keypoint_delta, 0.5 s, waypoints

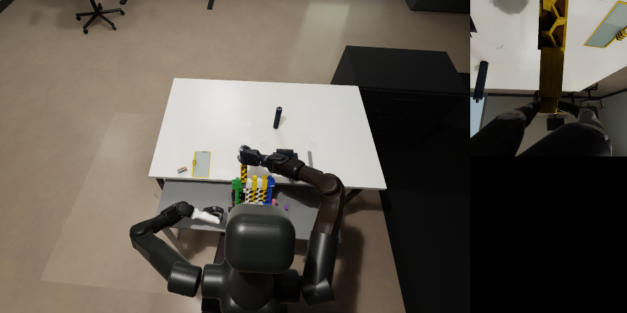R 51 1024 655, -19 65 73, -98 -4 -21, 19, tips -10 89 172, -11 129 185, -17 88 124, -37 96 123, -56 103 119. L -54 1270 465, 73 19 65, 54 42 -73, 0, tips -10 106 162, -12 138 166, 6 108 114, 22 106 114, 43 109 112. Camera 1281, 1 85 53, 100 -1 0

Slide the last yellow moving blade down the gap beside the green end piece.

R505505499482499495519500503t500500500i500500500r500500500 L500500500t500500500i500500500
